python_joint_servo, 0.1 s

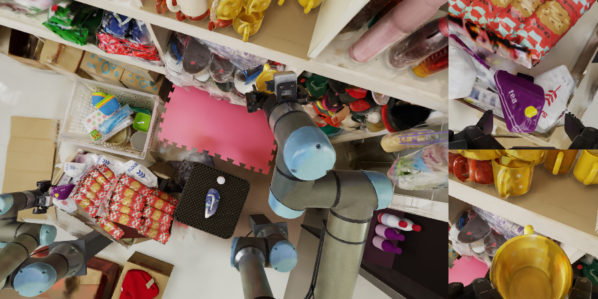R joints 84 -98 78 -109 -87 170, 565 -387 572, 63 -2 -78, 6 -100 7, 73. L joints 79 -86 154 -158 -90 -91, 293 556 -42, 0 0 -100, -99 16 0, 87. Camera 372 -231 1202, 6 -4 -100, -8 -100 4
right.servo_j([1.463, -1.718, 1.362, -1.898, -1.516, 2.972])
right.gripper.move(0.073)
left.servo_j([1.386, -1.509, 2.691, -2.762, -1.569, -1.587])
left.gripper.move(0.087)

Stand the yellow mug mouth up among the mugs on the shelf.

right.servo_j([1.501, -1.599, 1.203, -1.925, -1.667, 3.215])
right.gripper.move(0.033)
left.gripper.move(0.088)
